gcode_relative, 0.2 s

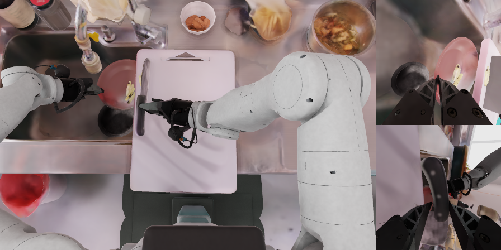R 361 153 79, 22 91 -34, -3 36 93, 37. L 448 316 -15, 27 -51 -82, 21 -80 57, 3. Camera 140 11 861, 21 1 -98, 1 -100 -1

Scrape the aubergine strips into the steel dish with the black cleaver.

T1 G91 G1 X0.2 Y9.1 Z-0.1 A0.0 B0.0 C-0.3 S0.0
T2 G91 G1 X0.0 Y0.0 Z0.0 A0.1 B0.2 C0.0 S0.0
